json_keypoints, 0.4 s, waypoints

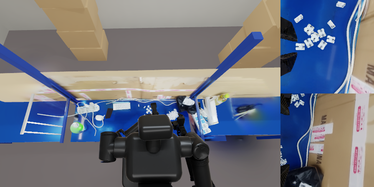R 263 -221 183, 80 13 -59, 15 -99 -1, 95. L 286 -62 42, 33 4 -94, 14 -99 0, 25. Camera 15 55 1390, 34 0 -94, -2 -100 -1
{"right": {"points": [167.3, -236.1, 253.7, 254.2, -164.2, 183.2, 271.7, -277.4, 182.5]}, "left": {"points": [245.9, -67.1, 155.0, 288.8, -84.1, 42.0, 282.4, -39.8, 41.8]}}

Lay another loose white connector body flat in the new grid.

{"left": {"points": [255.1, -65.1, 124.0, 298.4, -81.6, 11.2, 292.5, -37.7, 11.2]}}
